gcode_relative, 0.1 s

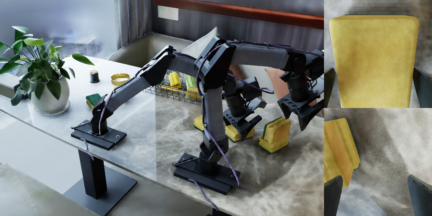R 210 -454 162, 34 -30 -89, -65 -76 0, 72. L 251 -253 22, 36 -26 -90, -60 -80 -1, 87. Camera -791 -494 757, 75 42 -52, 48 -87 0

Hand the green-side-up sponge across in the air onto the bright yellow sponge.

T1 G91 G1 X0.0 Y0.0 Z0.0 A0.0 B0.0 C0.0 S72.2
T2 G91 G1 X-2.9 Y3.3 Z13.6 A0.5 B0.2 C0.1 S87.0
